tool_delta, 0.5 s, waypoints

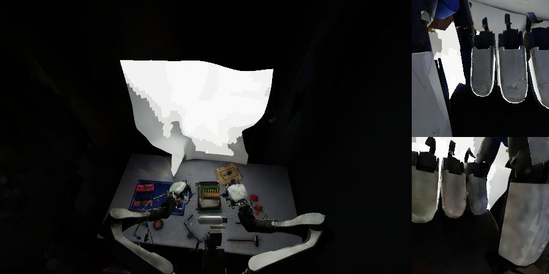R 126 1034 424, -77 60 23, 0 36 -93, 16, tips 44 93 67, 46 51 73, 26 76 6, 41 75 -7, 54 72 -21. L -90 1135 465, 93 36 5, -5 0 100, 22, tips 45 -94 67, 45 -46 69, 25 -71 7, 30 -78 -18, 50 -69 -22. Camera 1209, 0 77 64, 100 -1 0

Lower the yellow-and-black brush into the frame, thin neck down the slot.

R518483524507499489484 L500500500500500500478t500500500i500500500
